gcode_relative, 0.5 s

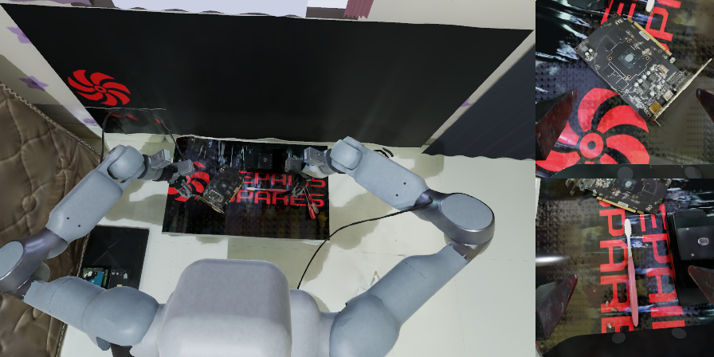R 470 -81 116, 0 60 -80, 100 0 -1, 101. L 458 205 111, 16 -55 -82, -96 -28 0, 101. Camera 54 -39 1216, 36 1 -93, 5 -100 1

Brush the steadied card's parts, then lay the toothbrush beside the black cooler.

T1 G91 G1 X-0.5 Y-0.7 Z-0.8 A-0.1 B0.1 C0.0 S101.4
T2 G91 G1 X0.0 Y0.0 Z0.0 A0.0 B0.0 C0.0 S101.4
